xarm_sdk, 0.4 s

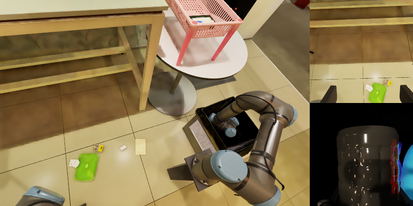R 209 -747 161, 7 56 -83, 30 -80 -51, 75. L 371 439 1053, 48 0 -88, -2 -100 -1, 88. Camera 86 -14 1394, 40 -29 -87, -34 -93 15
right.set_servo_cartesian([208.6, -746.9, 161.3, -148.1, -13.0, 12.3])
right.set_gripper_position(730)
left.set_servo_cartesian([370.5, 438.9, 1053.4, -179.4, -28.7, -1.2])
left.set_gripper_position(849)

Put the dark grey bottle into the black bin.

right.set_servo_cartesian([208.4, -746.5, 156.2, -148.0, -13.0, 12.2])
right.set_gripper_position(443)
left.set_gripper_position(850)
